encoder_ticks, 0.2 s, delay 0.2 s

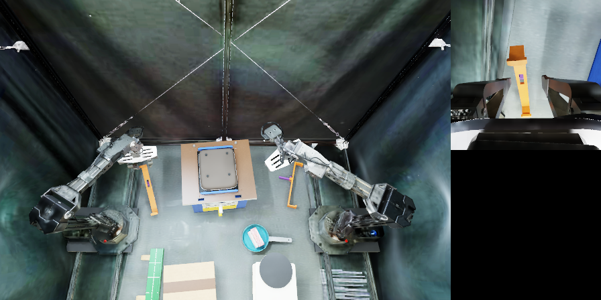R joints -33 -13 7 -11 82 25, 211 -200 280, 30 9 -95, -54 84 -9, 23. L joints 61 -16 30 0 74 -41, 231 338 163, 3 -1 -100, 19 -98 2, 40. Camera -223 18 1238, 45 -2 -90, 0 -100 2
1676,1898,2123,1920,2976,2334,23,2738,1871,2386,2053,2886,1587,40

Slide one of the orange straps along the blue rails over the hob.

1565,1920,2058,2013,3036,2161,22,2755,1879,2426,2055,2851,1557,40
